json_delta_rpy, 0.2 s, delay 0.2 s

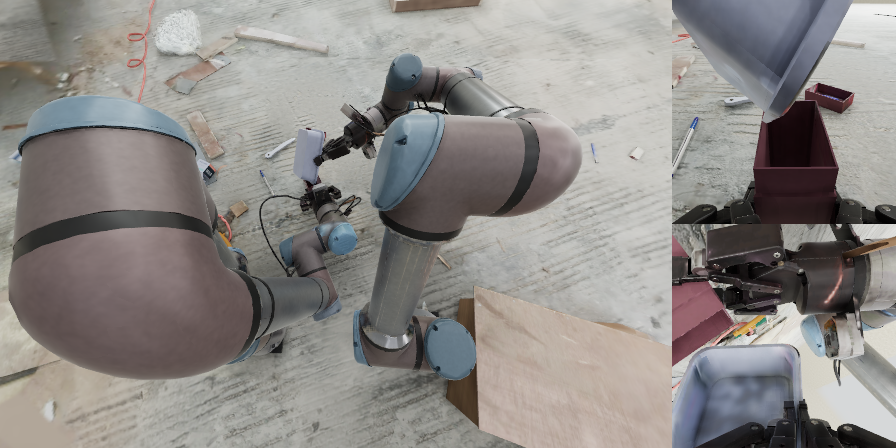R 467 78 225, -59 80 -13, -67 -39 63, 5. L 460 104 60, 76 35 -54, 41 -91 0, 54. Camera 79 -3 754, 34 4 -94, 5 -100 -2

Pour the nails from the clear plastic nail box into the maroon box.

{"right": {"position": {"x": 0.4, "y": -1.6, "z": -1.1}, "rotation": {"roll": 1.0, "pitch": 0.4, "yaw": 0.0}, "grip": 0.01}, "left": {"grip": 0.16}}
